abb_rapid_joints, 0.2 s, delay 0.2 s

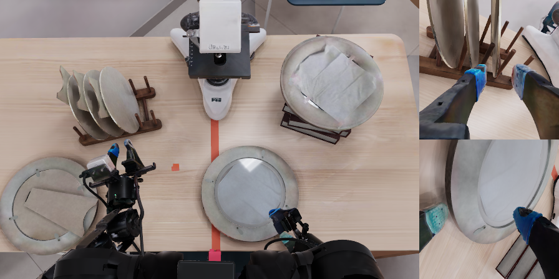R joints -39 37 -15 95 -78 3 10, 138 -148 43, 54 40 -74, 60 42 68, 69. L joints 5 -36 41 81 -71 18 -40, 317 211 118, 97 11 -20, 18 -92 35, 26. Camera 7 3 998, 34 1 -94, -2 -100 -1
T_ROB_R: MoveAbsJ [-38.9,37.3,-14.8,94.8,-77.8,2.6,9.7], vmax, fine, tool0;
T_ROB_R: g_MoveTo 69.5;
T_ROB_L: MoveAbsJ [5.1,-36.2,40.6,80.6,-70.9,17.8,-39.9], vmax, fine, tool0;
T_ROB_L: g_MoveTo 25.7;

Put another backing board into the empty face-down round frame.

T_ROB_R: MoveAbsJ [-52.3,49.0,-11.0,108.0,-69.6,3.6,2.2], vmax, fine, tool0;
T_ROB_R: g_MoveTo 70.0;
T_ROB_L: g_MoveTo 24.3;
